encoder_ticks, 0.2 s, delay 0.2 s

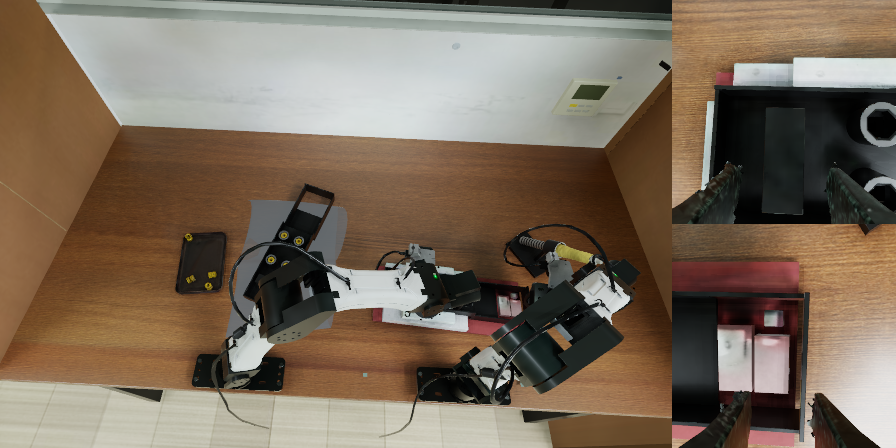R joints -55 82 48 -48 -17 -49, 186 -425 86, 32 5 -95, -6 -100 -8, 30. L joints -74 116 88 -51 -32 -66, 207 -127 99, 55 0 -84, -6 -100 -4, 45. Camera -145 38 925, 52 1 -85, 5 -100 2
1420,2978,2590,1505,1851,1489,30,1211,3373,3045,1468,1689,1299,45

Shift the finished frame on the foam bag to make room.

1494,2832,2584,1434,1838,1502,30,1305,3268,2984,1511,1733,1440,45
